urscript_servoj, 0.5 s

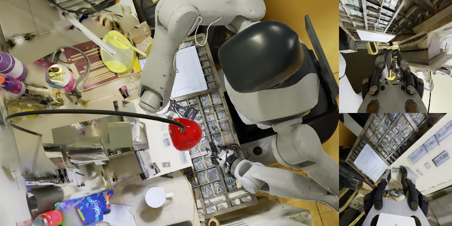R joints 45 -89 -58 -97 -27 -44 -5, 329 -27 135, -22 17 -96, 72 69 -4, 29. L joints 132 -43 -87 -132 -96 26 10, 222 148 63, 45 -67 -59, 88 45 16, 11. Camera 419 219 1805, -5 -15 -99, -95 32 0
servoj([0.7911, -1.5594, -1.0154, -1.6987, -0.4635, -0.7746, -0.0794]) # right
rq_move(194) # right
servoj([2.3007, -0.7546, -1.5268, -2.2973, -1.6803, 0.4459, 0.1674]) # left
rq_move(233) # left

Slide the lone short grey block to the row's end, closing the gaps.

servoj([0.7897, -1.5593, -1.0164, -1.6939, -0.4669, -0.7767, -0.0818]) # right
rq_move(222) # right
rq_move(234) # left
